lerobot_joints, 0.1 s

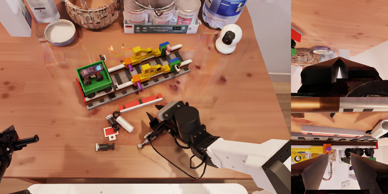R joints 36 94 29 35 -3 -2, 308 -44 67, 64 59 -49, -67 74 2, 37. L joints 13 23 26 -39 1 -1, 206 349 149, 78 20 -59, -25 97 -1, 0. Camera 3 -4 784, 45 -2 -90, 2 -100 3
{"right_j1.pos": 36.1, "right_j2.pos": 93.6, "right_j3.pos": 28.9, "right_j4.pos": 34.7, "right_j5.pos": -3.2, "right_j6.pos": -2.3, "right_grip.pos": 43, "left_j1.pos": 13.1, "left_j2.pos": 23.3, "left_j3.pos": 26.3, "left_j4.pos": -38.8, "left_j5.pos": 1.2, "left_j6.pos": -0.8, "left_grip.pos": 0}

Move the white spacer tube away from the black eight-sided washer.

{"right_j1.pos": 42.2, "right_j2.pos": 93.6, "right_j3.pos": 29.5, "right_j4.pos": 30.7, "right_j5.pos": -0.1, "right_j6.pos": -1.0, "right_grip.pos": 42, "left_j1.pos": 13.1, "left_j2.pos": 23.3, "left_j3.pos": 26.3, "left_j4.pos": -38.8, "left_j5.pos": 1.2, "left_j6.pos": -0.8, "left_grip.pos": 0}
